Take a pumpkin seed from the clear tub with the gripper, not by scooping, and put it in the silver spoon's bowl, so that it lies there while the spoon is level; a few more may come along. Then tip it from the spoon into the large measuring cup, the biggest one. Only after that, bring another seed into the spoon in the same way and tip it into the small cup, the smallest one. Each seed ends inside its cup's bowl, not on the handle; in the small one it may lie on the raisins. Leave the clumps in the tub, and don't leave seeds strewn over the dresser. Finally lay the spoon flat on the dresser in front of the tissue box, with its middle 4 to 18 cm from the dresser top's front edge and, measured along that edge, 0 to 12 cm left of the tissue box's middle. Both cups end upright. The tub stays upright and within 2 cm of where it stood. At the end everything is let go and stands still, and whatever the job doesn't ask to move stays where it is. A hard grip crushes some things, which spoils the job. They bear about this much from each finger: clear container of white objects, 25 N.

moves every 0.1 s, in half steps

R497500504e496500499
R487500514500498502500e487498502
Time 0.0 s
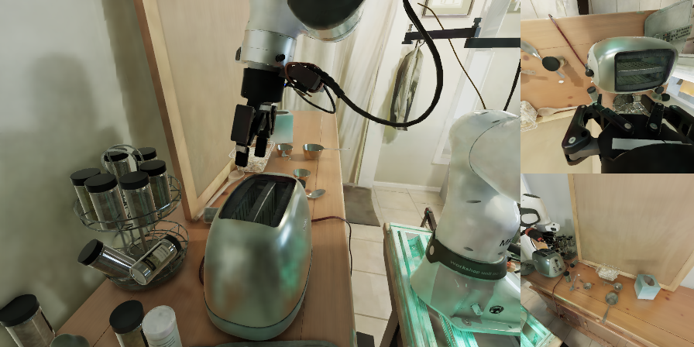C526 R498550366483598486466481408088e624459351

R474502532497496506500e473494503
R458502558496494510500e454492506
R441506585496492513500e433488511
R428510611495490515500e413488520
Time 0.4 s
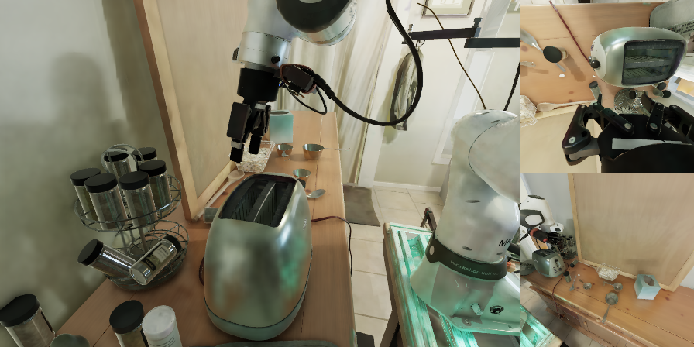C526 R494550373479597485469479407088e620459351

R420516636497488518500e400488529
R416522660499488520500e388492540
R420530683502488523500e382498549
R426536705506488523500e380504561
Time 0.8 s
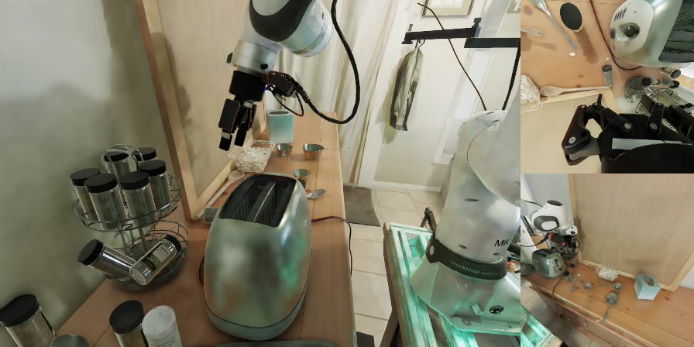C526 R486553393471594484475476406088e609457355

R440544721510490524500e381512569
R456552734514490523500e387520578
R473558741519492521500e394526585
R491564740521492518500e403534591
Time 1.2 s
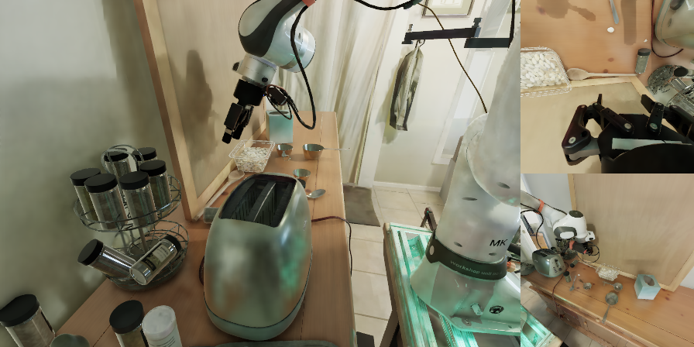C526 R481560426461591488481480404088e594459364

R509566735524494516500e415538593
R523566723524494512500e428542591
R530564702525496510500e440544587
R534558678523496508500e452542579
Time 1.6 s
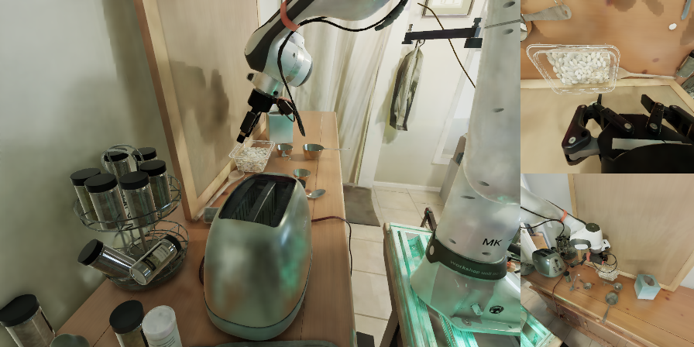C526 R488571462456590499483491402088e583465378

R533550650521496506500e462538567
R528538618517496505500e473532552
R516522582513498504500e482522535
R502508547510498504500e488514520
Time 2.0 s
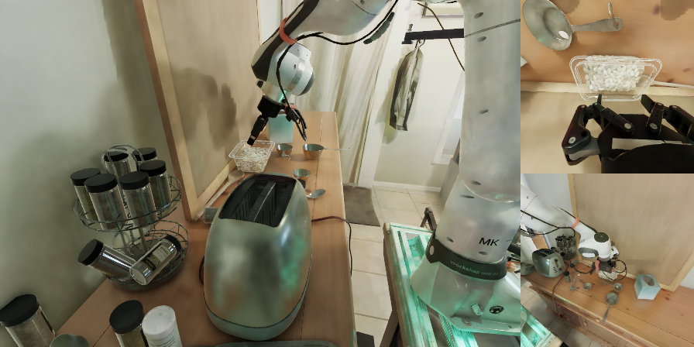C526 R493578478455589505484498401088e579469386

R494498525506498503500
R492494513
R492492509
R493494507
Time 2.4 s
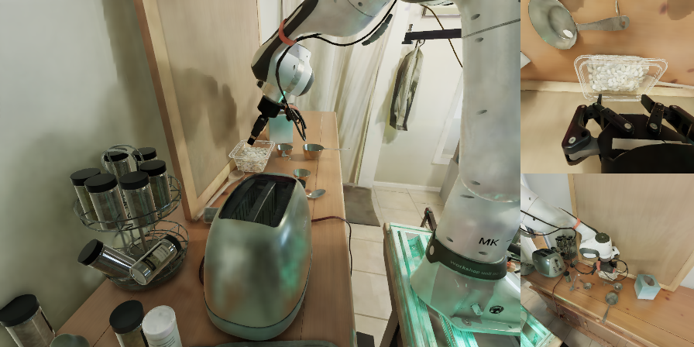C526 R493578480454589506484499401088e579469386

R495496507
R495496507
R497498506
R497500504
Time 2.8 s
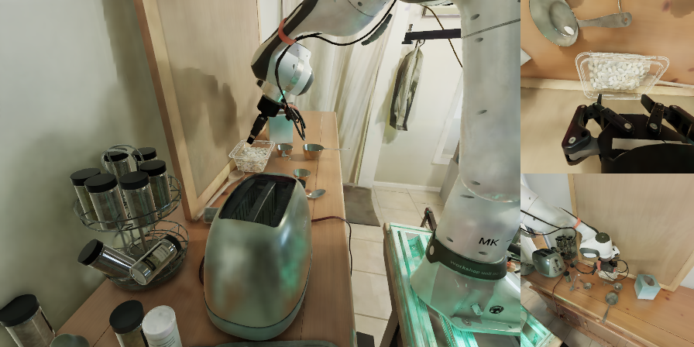C526 R493578481453588507485500401088e579470387

hold
hold
hold
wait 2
R501504506500516500460
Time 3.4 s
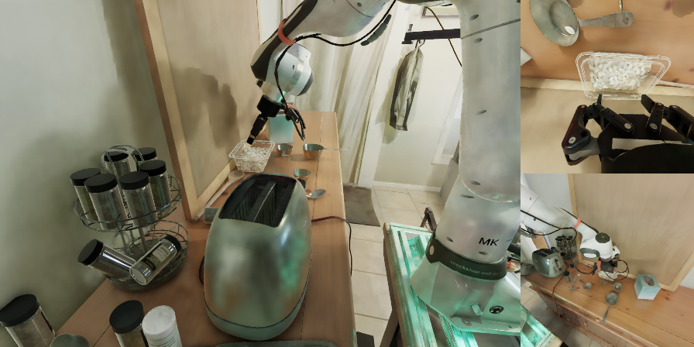C526 R492578481453588507485500401086e578470387

R500510512500530500460
R502514514500542500460
R501520508498548500460
R506522503498552498460
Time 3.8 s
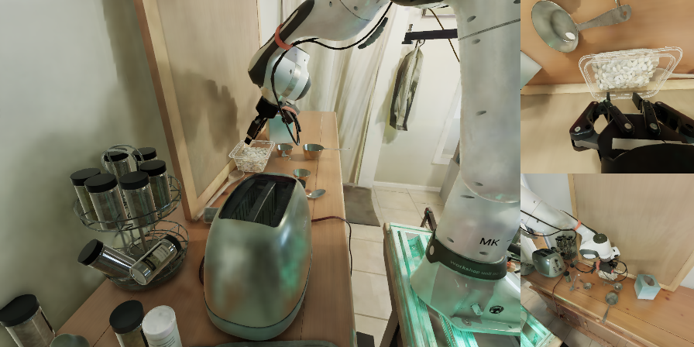C526 R491579485454587516467500406050e577471387

R508522501498554498462
R512520502498554498472
R514520502498552498482
R514522500499538496492
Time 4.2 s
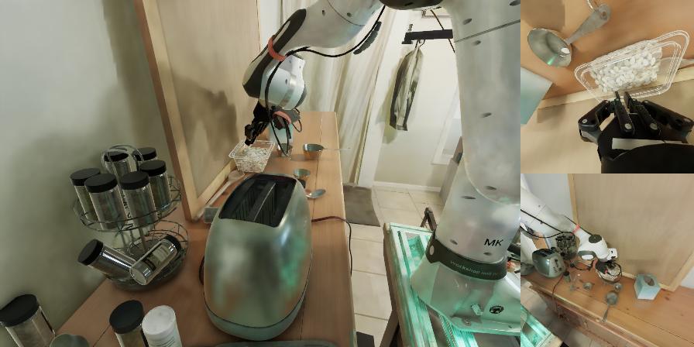C526 R491582487459587527444500417017e573472385

R514522498499522496500
R514522498499512496500
R516522499499508496500
R514522500498506498500
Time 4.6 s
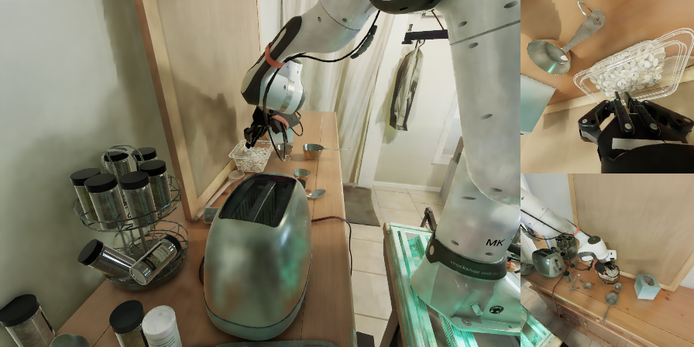C526 R492585487462588529439500421017e571473385

R510522500
R509516497
R507510497
R505504497
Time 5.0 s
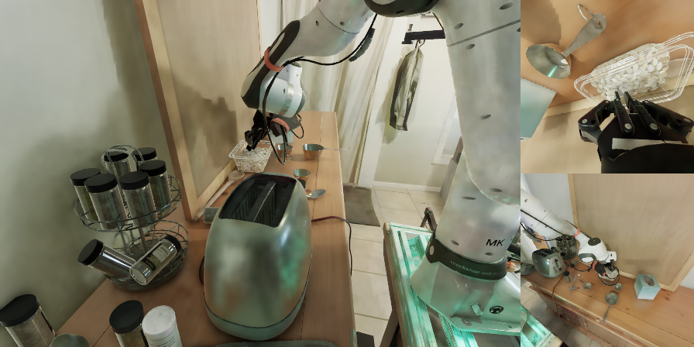C526 R492587488463588529439500421017e570474386

R505500497
R505498497
R503498496
R503498494
R503498494
R503498494
